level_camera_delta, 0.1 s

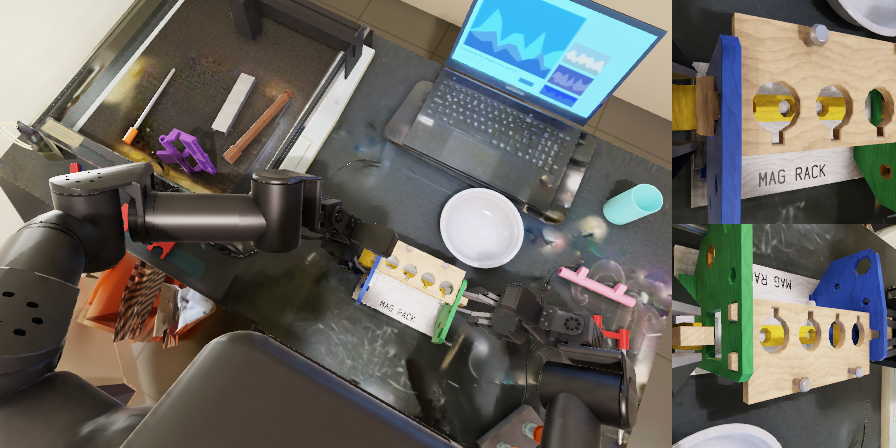R 263 846 75, -64 71 31, 44 0 90, 29. L 59 865 174, 44 87 -22, -44 0 -90, 47. Camera 899, 0 96 28, 100 0 0

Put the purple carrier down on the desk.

R501498500500500500501 L499498503500500500501
